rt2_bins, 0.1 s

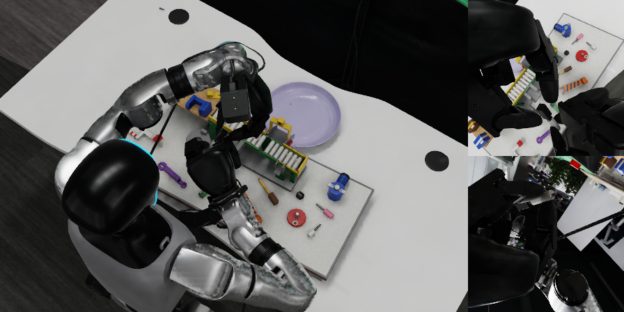R 255 23 256, 77 44 -47, -14 83 54, 9, tips -8 77 128, -6 95 126, -48 45 62. L 284 5 300, -51 41 -76, -13 83 54, 22, tips 6 -75 130, 7 -99 129, -40 -46 63. Camera -286 -384 1383, 42 27 -86, 55 -84 0

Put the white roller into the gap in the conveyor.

0 128 128 128 128 128 128 255 128 128 128 128 128 128 128 128 128 128 128 127 128 127 128 185 128 128 128 128 128 128 128 128 128
